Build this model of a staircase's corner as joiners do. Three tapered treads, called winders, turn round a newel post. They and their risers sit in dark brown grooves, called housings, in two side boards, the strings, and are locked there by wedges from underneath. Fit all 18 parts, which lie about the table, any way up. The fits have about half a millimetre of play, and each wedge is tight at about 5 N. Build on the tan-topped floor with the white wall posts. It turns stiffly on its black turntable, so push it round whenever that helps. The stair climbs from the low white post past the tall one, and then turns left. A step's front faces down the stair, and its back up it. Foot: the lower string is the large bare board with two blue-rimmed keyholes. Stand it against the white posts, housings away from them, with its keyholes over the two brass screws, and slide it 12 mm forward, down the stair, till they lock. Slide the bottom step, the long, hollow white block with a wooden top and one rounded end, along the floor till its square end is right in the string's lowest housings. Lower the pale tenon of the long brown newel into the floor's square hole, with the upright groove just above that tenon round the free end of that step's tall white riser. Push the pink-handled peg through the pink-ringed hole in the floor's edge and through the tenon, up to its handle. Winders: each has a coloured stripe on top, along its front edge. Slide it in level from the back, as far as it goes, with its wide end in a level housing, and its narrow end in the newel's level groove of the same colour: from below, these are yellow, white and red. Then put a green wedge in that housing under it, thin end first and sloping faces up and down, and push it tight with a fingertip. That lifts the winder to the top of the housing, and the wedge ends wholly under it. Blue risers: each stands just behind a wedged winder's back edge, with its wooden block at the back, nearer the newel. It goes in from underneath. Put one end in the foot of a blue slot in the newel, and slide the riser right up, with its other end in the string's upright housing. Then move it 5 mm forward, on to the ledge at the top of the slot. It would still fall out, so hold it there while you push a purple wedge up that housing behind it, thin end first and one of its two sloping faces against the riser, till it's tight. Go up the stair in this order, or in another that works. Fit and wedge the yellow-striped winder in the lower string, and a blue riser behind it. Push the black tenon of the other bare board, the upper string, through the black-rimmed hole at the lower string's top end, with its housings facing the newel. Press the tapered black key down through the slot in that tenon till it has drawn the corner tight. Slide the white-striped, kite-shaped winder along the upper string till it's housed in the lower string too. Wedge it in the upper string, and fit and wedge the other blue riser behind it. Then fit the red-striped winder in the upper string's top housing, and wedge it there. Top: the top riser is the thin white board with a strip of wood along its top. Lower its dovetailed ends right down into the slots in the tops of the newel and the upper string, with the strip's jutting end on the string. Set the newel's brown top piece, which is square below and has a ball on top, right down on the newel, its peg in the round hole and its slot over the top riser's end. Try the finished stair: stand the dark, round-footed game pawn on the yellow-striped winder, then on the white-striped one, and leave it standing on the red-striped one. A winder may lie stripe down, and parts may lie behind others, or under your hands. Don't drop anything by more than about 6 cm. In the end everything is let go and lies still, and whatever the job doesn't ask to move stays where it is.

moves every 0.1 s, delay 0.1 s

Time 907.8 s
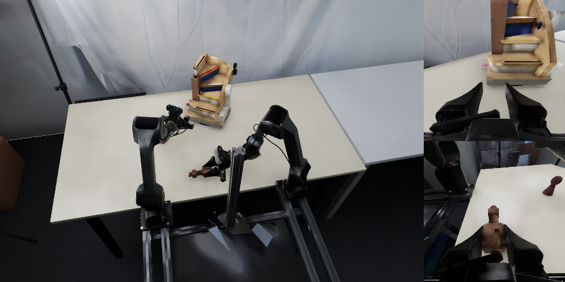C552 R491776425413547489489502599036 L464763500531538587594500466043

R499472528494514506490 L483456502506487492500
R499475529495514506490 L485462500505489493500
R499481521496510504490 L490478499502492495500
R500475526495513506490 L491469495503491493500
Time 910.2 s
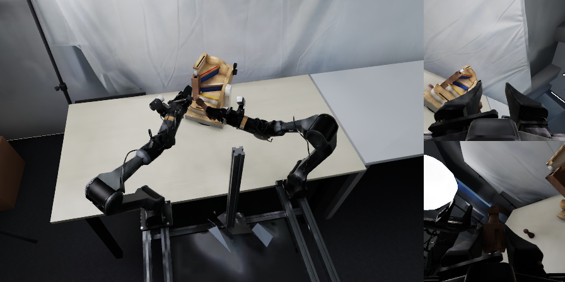C552 R495711453409489540517577561036 L476687452532484593552421469044

R502471485491497512490 L516503474495512492500
R503469482491495513490 L516505472494514491500
R503468480489494514490 L518505469494515491500
R503473483491495512490 L516505475495513493500
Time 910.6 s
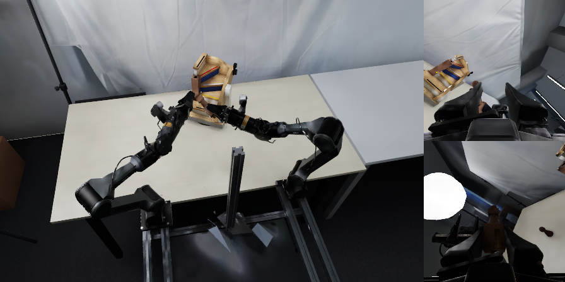C552 R496702447409480537502585552036 L480685442543482589536413465044

R503475484492495511490 L514505483495510495500
R504477485493496509490 L512504488497508497500
R504477485493495509490 L512504489497508497500
R504479487494496508490 L511504491497507497500
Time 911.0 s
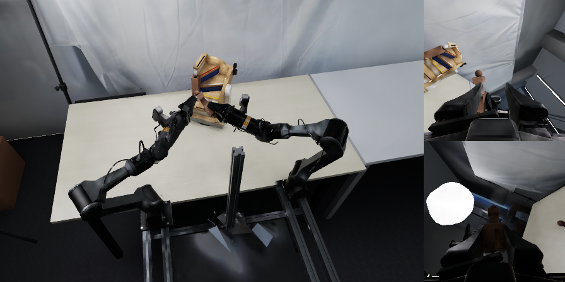C552 R496695442410474534490590544036 L482685437549481585525410465044

R503485492496497506490 L509504494497506499500
R503488493497498505490 L510504498498504501500
R503488493497498505490 L510504501499504502500
R504487492497498505490 L510503503500503503500
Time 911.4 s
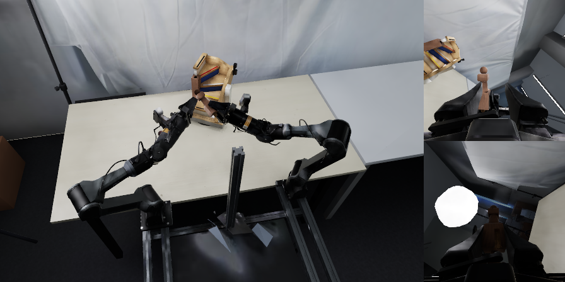C552 R496693440410471533485591538036 L483684435551480584521408466044

R504487492497497505490 L511504504499503503500
R504487492497497505490 L512504504499502503500
R503487492497497504490 L511503504499502503500
R503489494499498504490 L509501504500502503500
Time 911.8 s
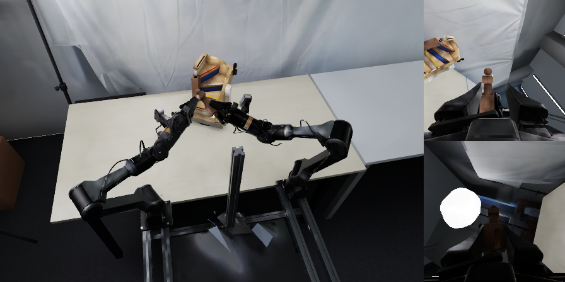C552 R497690438410469532480592534036 L484685436551481584521408466044

R502491496 L508500503
R502493498 L508501502500502502500
R502493498 L508502501499502503500
R502493498 L507502501499502503500
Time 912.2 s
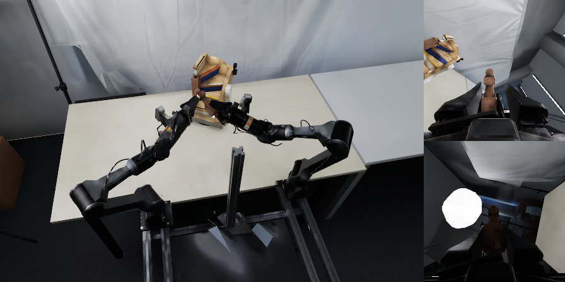C552 R497690437410468531479592533036 L484684437551480583520408466044

R502493498 L507502501499502503500
R502493498 L507503501499502503500
R502493498 L507502501499502503500
R502495498 L507502501499502502500
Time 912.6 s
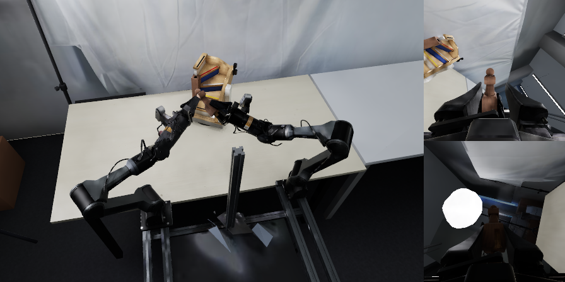C552 R497689437411467531478592533036 L485685437552481583520408466044

R501497499 L507502501499502502500
R501498499 L507502501499501503500
L507502501500501503500
L506502501500501503500
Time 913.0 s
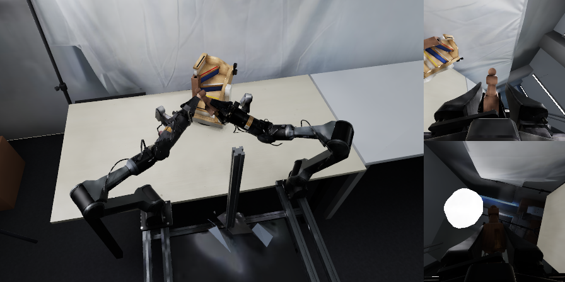C552 R497688437411467531477591534036 L485685437552481583521408466044

L505501501
L505501501
L505501501
L505501501
L505501501
L505501501
L505501501
L504502501
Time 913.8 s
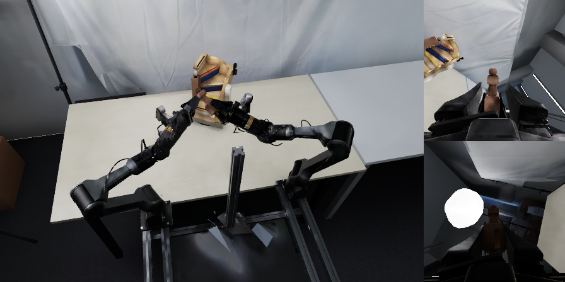C552 R498688437411466531477591534036 L485685437552481583521408466044

L504502501
L504501500
L503501500
L503501500
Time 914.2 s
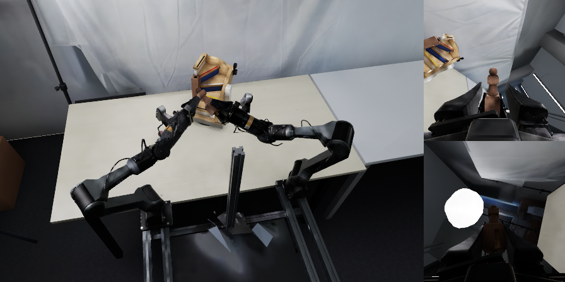C552 R498688437411466531477591534036 L485685437552481583522408466044

L503501500
L503501500
L503501500
L503501500
L503501500
L503502500
L503502500
L502502500
L502501500
L502501500
L502501500
L502501500
L502501500
hold
hold
L502501500
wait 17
L502498506500499499500
L505496511501498499500
L504496510
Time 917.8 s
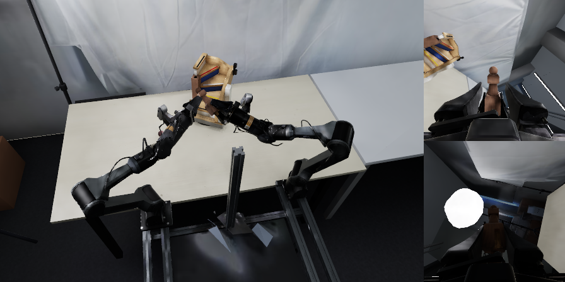C552 R498688437411466531477591534036 L488685438553483583522408467044

L502495510501498498500
L500493511502497498500
L500493511502497498500
L500493510502497498500
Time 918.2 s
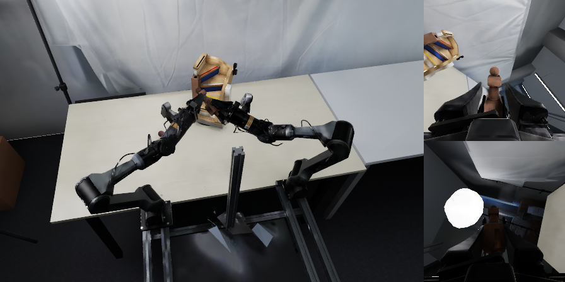C552 R498688437411466531477591534036 L490685441553483583522408468044

L499493508502497498500
L498493508502498498500
L498493508503498498500
L499493508503498498500
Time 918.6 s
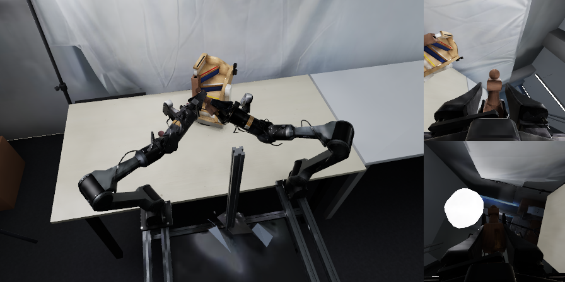C552 R498688437411466531477591534036 L491684444552483584521408468044

L499495505
L497495503
L496494502
L496494502
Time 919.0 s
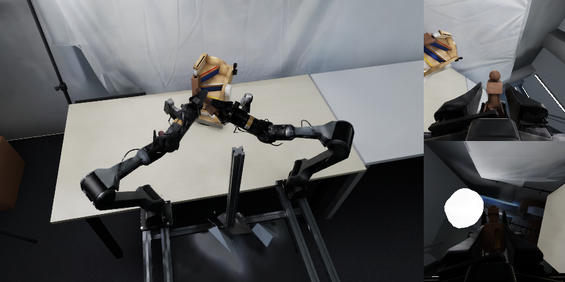C552 R498688437411466531477591534036 L492684445552482584521408467044

L496495502502498499469
L496495502502498499469
L496495501502498499484
L496495502502498499487
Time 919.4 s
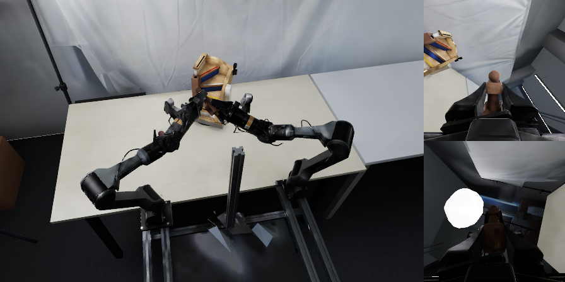C552 R498688437411466531477591534036 L492684445552482584521408467027

L495495502502498499487
L495495502502498499487
L496495502
L496495502
L496495501
L496495501
L496495502
L495495502
L495495502
L496495501
L496495501
L496495501
L495495502
L495495502
L496496501
L496496501
L496495501
L496495501
L496496502
L496496502
L496496501
L496496501
L496496501
L496496501
L496496502
L496496502
L496495501
R500500500499500500515 L496496501
R500500500499500500515 L496496501
R500500500500500499510 L496495501
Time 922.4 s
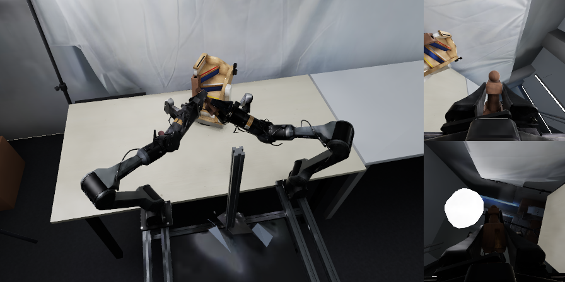C552 R498688437411466531477591534049 L492684445552482584522408467027

L496496502
R499502501 L496496501
R498503502 L496495501
R498503502 L496495501
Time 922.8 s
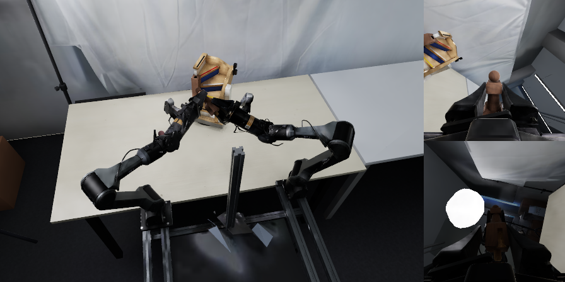C552 R498687436411465531476591534049 L491684445552482584522408467027

R498504502 L496496501
R510510499 L496496501
R522516496499502497500 L497496501
R529520499500504496500 L497496501
R529521503501506495500 L497496501
R517517521502511492500 L494492511504495502490
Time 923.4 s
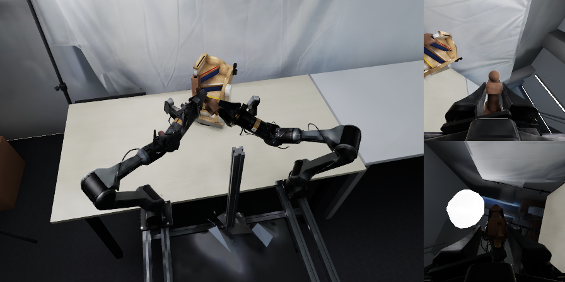C552 R507689435412465533476591534050 L491684445552482584522408467027

R504514535502515488500 L492487521506492504490
R498512533502513488500 L492486519507493504490
R495511536501513488500 L490484524509491506490
R494512542500515487500 L487483531509489508490
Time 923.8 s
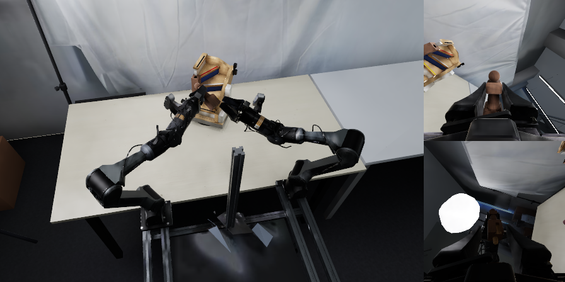C552 R508690443414470542487591539050 L491683451547483586529410466027

R494512541500514488500 L487482531509489507490
R496513543500515487500 L485483532510488508490
R498514545499515486500 L484483535510488510490
R498514543499514487500 L484484532510488509490
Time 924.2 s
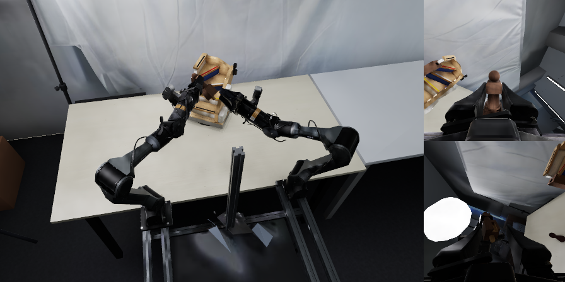C552 R507691457420478556504591541050 L487680464537480591543417464027

R500515544498514486500 L483484533510489510490
R501516545498514485500 L482485535510488511490
R502516543498513485500 L483486533509489511490
R503518544497512485500 L483487534509490511490
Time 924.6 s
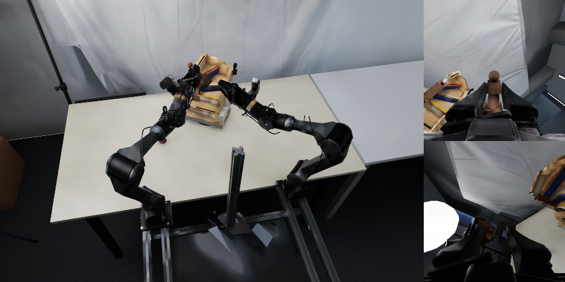C552 R508692471427487567520590539050 L482677477529478593557426465027

R504520545496512484500 L482488535509490512490
R504520543496511484500 L483489533509491512490
R504521542495509484500 L485491534509491513490
R503522542494507484500 L485493536510492514490
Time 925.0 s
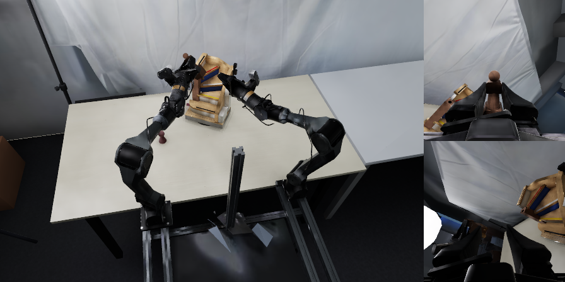C552 R509695482434497575535587534050 L477677488523476594568435467027

R502522538494506484500 L487493533509493513490
R503525538494505483473 L489496534509494514490
R505526540493505482473 L492498535509494515490
R506526538493505483486 L494498532508495514490
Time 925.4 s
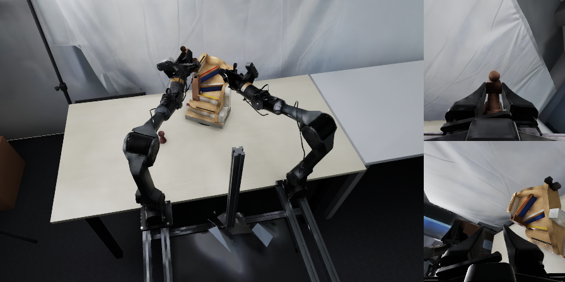C552 R511699497441511580550583526025 L473679503520474594581451469027

R506528538493503482500 L498502532508496515490
R507530539492502481500 L501504532508498516490
R508530537491502483500 L502504530508498515490
R508532535491500482500 L505508529508499515490
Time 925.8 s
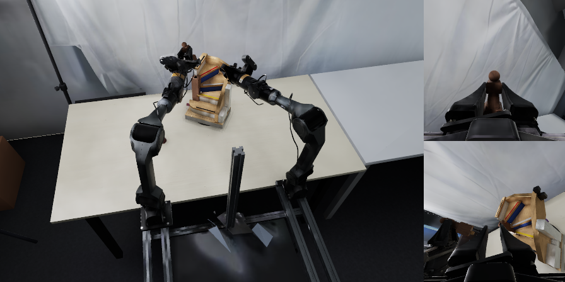C552 R512705509447525581564574519024 L473684516522473594590467470027

R508533533490499482500 L509510528508500515490
R508533531490498483500 L510510527508501515490
R504534527490494484500 L512515524508502515490
R500534523490491484500 L513518522508502514490
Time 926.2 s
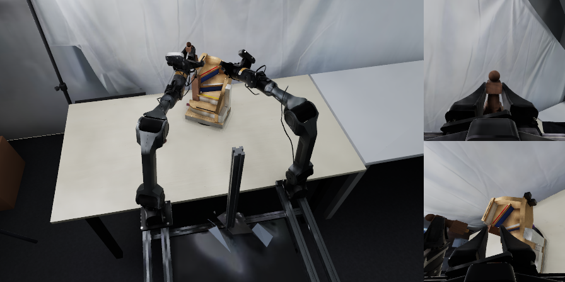C552 R514713520451540577575564515024 L477692527527473592593485468027

R497531518490490487500 L512515517507502512490
R493531514490486487500 L509514510506502508490
R491532513491483487500 L505513504505502505490
R487532510491479488500 L501504500505501502490
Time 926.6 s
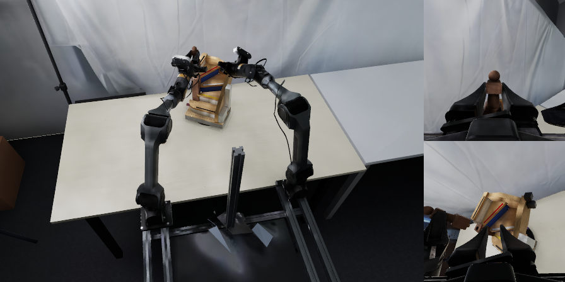C552 R513719526448551568580557519024 L481701532532474591594496466027

R485531506492477490500 L499496498504501500490
R485528501494476492500 L498492496504500500490
R486525497495477494500 L498490496504500499490
R490519496496482496500 L498491496503501499490
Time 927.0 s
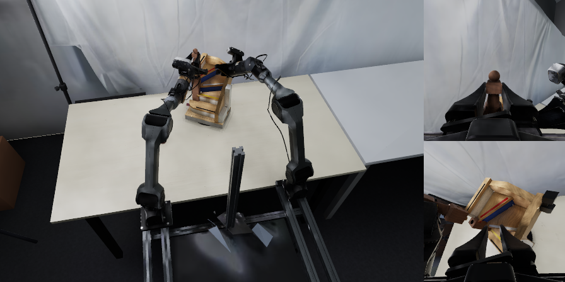C552 R507727529438560550578550537024 L481703533533473591594499465027

R492516495497484497500 L498492496
R494514495498485497500 L498492497
R494513494498485498500 L498492497
R495513494498487498500 L498492496
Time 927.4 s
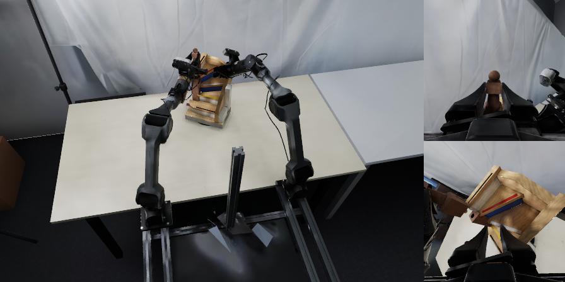C552 R504730528432562539572549549024 L481703533533473590594499465027

R495512493498486499500 L498492496
R495512493499486499500 L498492497
R496511493499487499500 L498492497
R498509494498491499500 L498492496
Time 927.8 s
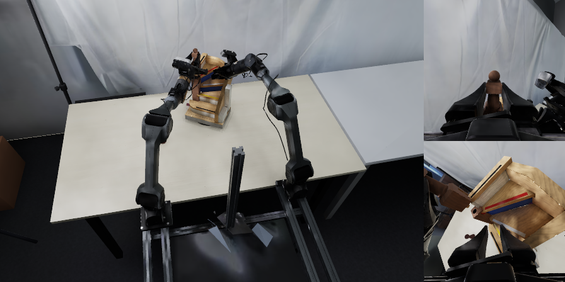C552 R502732527428562532567548557024 L481703533533473590594499465027

R500507495498494499500 L498492496
R502506496498497500500 L498492497
R502506497498497500500 L498492497
R502507497497498499500 L498492496
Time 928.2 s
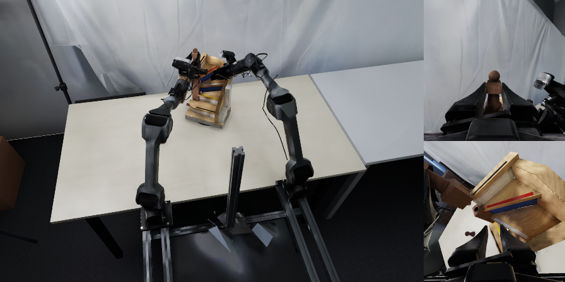C552 R501732527426561529564548560024 L481703533533473590594499465027

R503507497497498499500 L498492496
R502507497497498499500 L498492497
R503508497497498499500 L498492496
R503508497497498499500 L498492496
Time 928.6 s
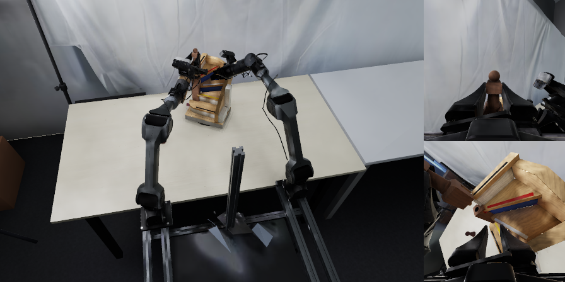C552 R501732527426561529563548560024 L481703533533473590594499465027

R503508497497498499500 L498492496
R503508497497498499500 L498492496
R502507497497498499500 L498492497
R502506497 L498493497
R501503498 L499494497
R500502499 L500494497
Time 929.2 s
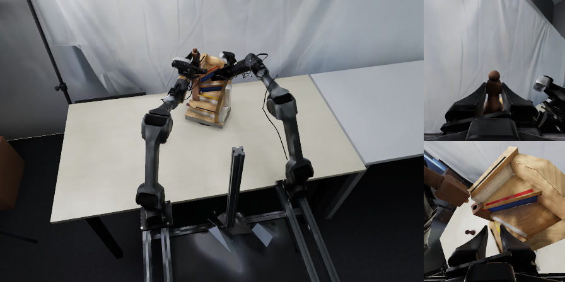C552 R502733526427562527563549560024 L481702533533472590594499465027

L500494497
L500495497
L500495497
L500495497
L500495497
L500495497
L499495498
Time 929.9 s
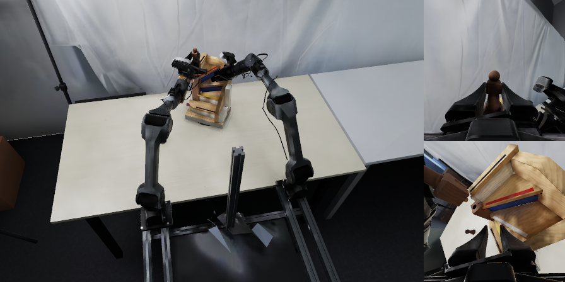C552 R502734526426563526563549560024 L481702532533472590594498465027

L500495498
L500497499
L500498499
hold
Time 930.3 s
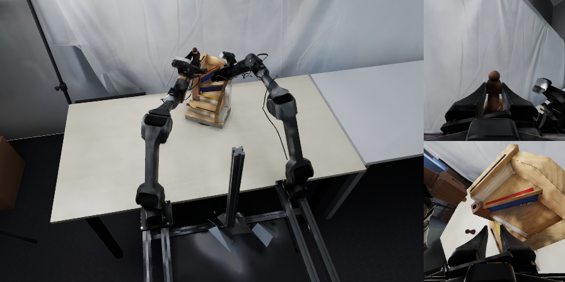C552 R502734526426563526563549560024 L481701532533471590594498465027

hold
L500500499
L500501498
L500502497500500501490
L500502497
L500503498
L500504499
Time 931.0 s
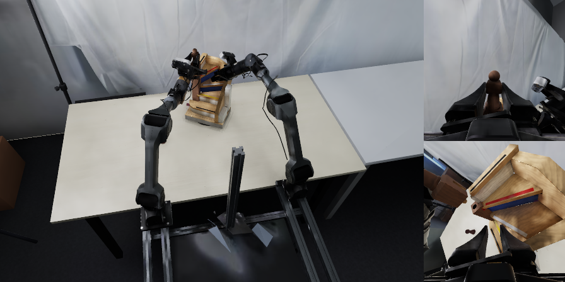C552 R502734526426563526563549560024 L481702531534472590593498464027

L500506499
L500507500
L500506500
L500505501
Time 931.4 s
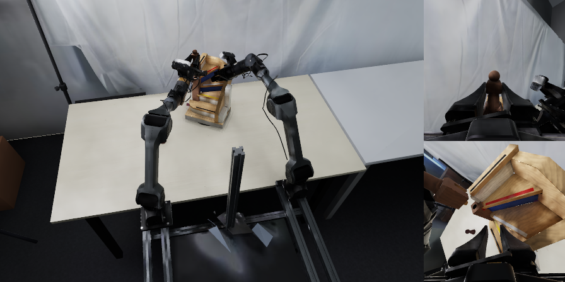C552 R502734526426563526563549560024 L481703530534471589593498464027

L500505501
L500505502
L500504502
L500504502
L500505502
L500505502
L500504502
L500504502
L500505502
L500505502
L500504502
L500505502
L500505502
L500504502
L500504502
L500505502
L500505502
L500505502
L500504502
L500505502
L500504502
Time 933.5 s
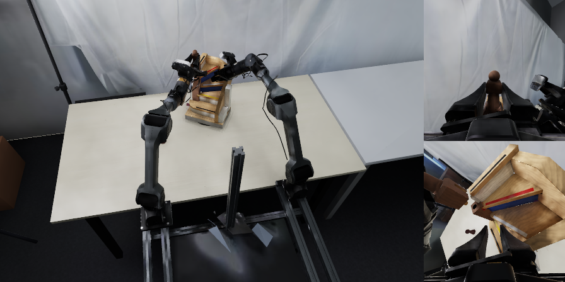C552 R502734526426563526563549560023 L481703530534471589593499464027

L499504502
L499504502
L500506502
L500507503
L500509503
L500509504
L500508503
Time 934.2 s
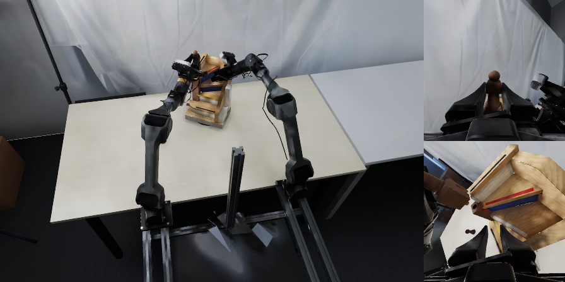C552 R502734526426563526563549560023 L481704531534471589593499464027

L500506503
L499504502
L499504502
L499504502
L499503502
L500504502
L499504502
L499504502
L499504502
L499504502
L499504502
L500503502
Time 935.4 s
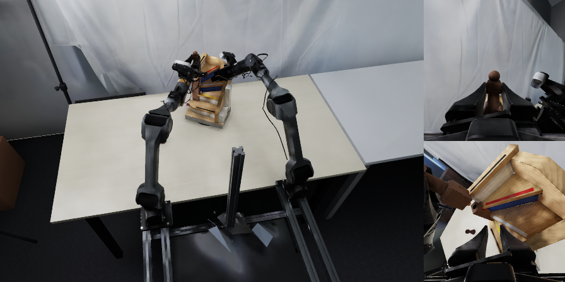C552 R502734526426563526563549560023 L481705531534471589593499464027

L499502501
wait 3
L500501501
L500503501
L500504500
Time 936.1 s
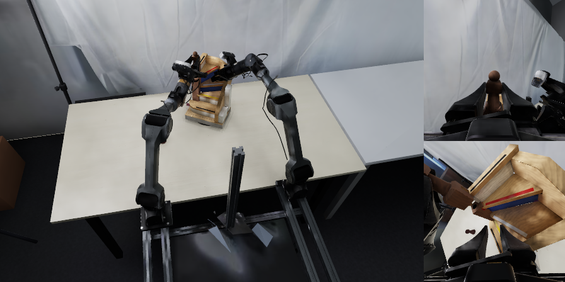C552 R502734526426563526563549560023 L481706531534471590593499464027

L500505500
L501506501
L501507501
L500506501
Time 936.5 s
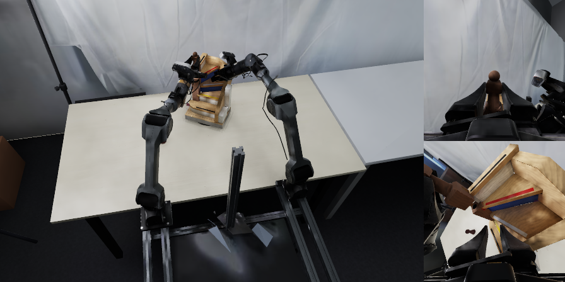C552 R502734526426563526563549560023 L481706531534471589593499464027

L500506501
L501505501
L501506501
L501506501
L500505501
L500505501
L501505501
L501505501
L500505501
L500505501
L501505501
L501505501
L501505501
L500505501
L500505501
L500504501
L501504501
L501504501
L501504501
L500504501
L500504501
L500504501
L500504501
L500504501
L500504501498500501490
L500504500
L500505500
L500506500
L500506500
L500507500
L500507500
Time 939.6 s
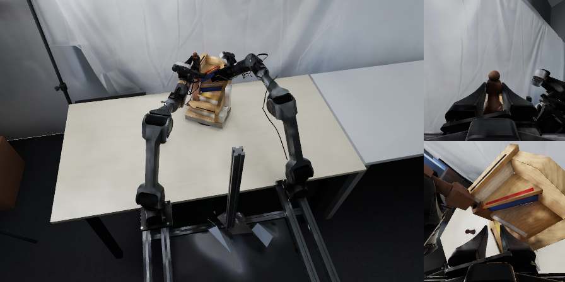C552 R502734526426563526563549560023 L481706531534470589593499464027

L500507501
L501507501
L500507501
L501507501497500501490
L500507501
L500507501
L501507501
L501507501
L500507501
L500507501
L500507501
L501507501
L500507501
L500507501
L500507501
L500507501
L500507501
L501507501
L501506501
L501503500
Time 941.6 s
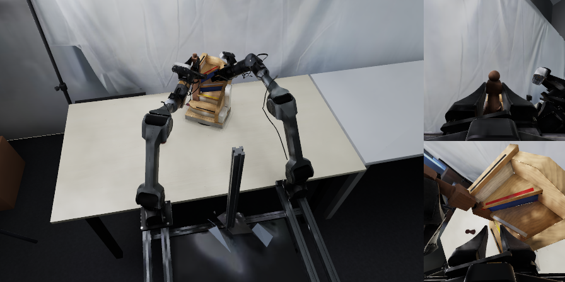C552 R502734526426563526563549560023 L480710531534475591594499465027

L501493499
L501490498503501500490
L501490498503501500490
L501490498503501500490
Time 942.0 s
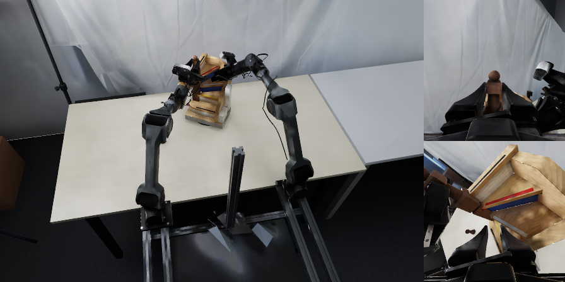C552 R502734526426563526563549560023 L481711532534476591594499465027

L501489498504501499490
L501489498504501499490
L501489498504501499490
L501490497505501498490
L501491497507501498490
L500493497507501498490
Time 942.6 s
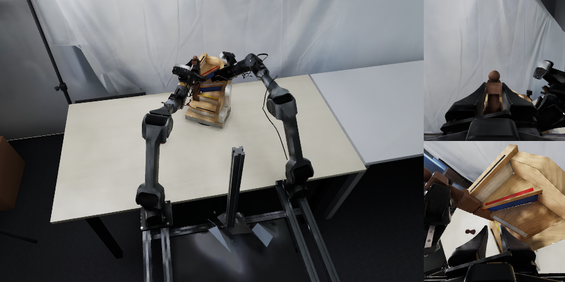C552 R502734526426563526563549560023 L481712532534476591594499465027

L500493497507500498490
L500493497506500498490
L500495497505500498490
L500495498504500499490
